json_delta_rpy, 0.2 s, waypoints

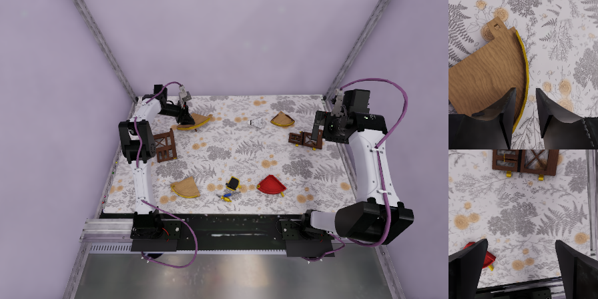R 302 -361 233, 56 -11 -82, -19 -98 0, 83. L 513 190 82, 20 -85 -50, -90 -36 26, 25. Camera -121 10 858, 51 2 -86, 1 -100 -2

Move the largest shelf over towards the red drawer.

{"right": {"position": {"x": 0.4, "y": 0.1, "z": -0.6}, "rotation": {"roll": -0.2, "pitch": 0.0, "yaw": 0.7}}, "left": {"position": {"x": 2.3, "y": -13.1, "z": -7.1}, "rotation": {"roll": 0.4, "pitch": 0.8, "yaw": 0.1}, "grip": 0.29}}
